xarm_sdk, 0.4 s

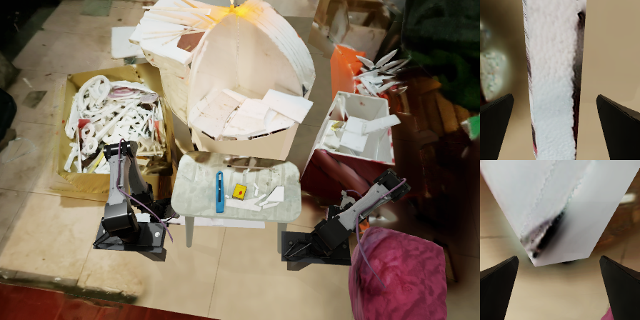R 169 -517 60, 20 -2 -98, -17 -99 -1, 87. L 170 324 36, -1 -42 -91, -100 -1 1, 87. Camera -193 -49 1389, 46 1 -89, 6 -100 2
right.set_servo_cartesian([169.4, -517.1, 60.0, -179.5, -11.3, -9.6])
right.set_gripper_position(850)
left.set_servo_cartesian([170.4, 324.3, 35.9, 179.4, -24.6, -89.3])
left.set_gripper_position(850)

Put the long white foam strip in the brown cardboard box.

right.set_servo_cartesian([172.8, -518.0, 45.3, -179.5, -11.2, -10.2])
left.set_servo_cartesian([170.0, 324.2, 21.4, 179.4, -24.8, -89.3])
